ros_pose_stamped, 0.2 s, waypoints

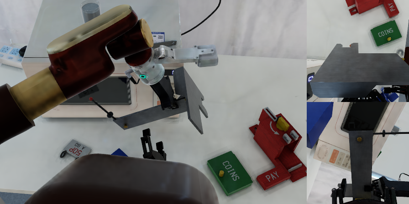R 453 17 171, 98 17 4, -11 42 90, 69. L 533 -31 221, 15 -38 -91, -98 -14 -11, 5. Camera -46 -22 939, 63 5 -78, 8 -100 0
right_pose: {position: {x: 0.4527, y: 0.0169, z: 0.1709}, orientation: {x: 0.315, y: 0.616, z: 0.435, w: 0.576}}
right_gripper: {position: 0.0692}
left_pose: {position: {x: 0.5331, y: -0.0312, z: 0.2209}, orientation: {x: 0.732, y: -0.648, z: 0.187, w: 0.092}}
left_gripper: {position: 0.0049}

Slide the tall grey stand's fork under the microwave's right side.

right_pose: {position: {x: 0.4623, y: 0.0188, z: 0.1724}, orientation: {x: 0.315, y: 0.616, z: 0.435, w: 0.577}}
right_gripper: {position: 0.0693}
left_pose: {position: {x: 0.5323, y: -0.0311, z: 0.2207}, orientation: {x: 0.741, y: -0.640, z: 0.177, w: 0.104}}
left_gripper: {position: 0.0000}
